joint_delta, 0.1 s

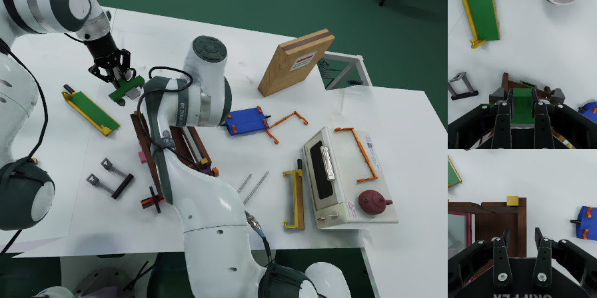R joints -90 -54 93 -87 58 104 -19, 596 5 223, 23 10 -97, 40 -91 0, 43. L joints -16 38 9 -54 -21 84 -53, 680 223 230, -17 -24 -96, 74 -68 4, 25. Camera 150 11 868, 43 -18 -89, -2 -98 19

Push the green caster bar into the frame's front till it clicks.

R500500500500500500500501 L481483506452533542549475
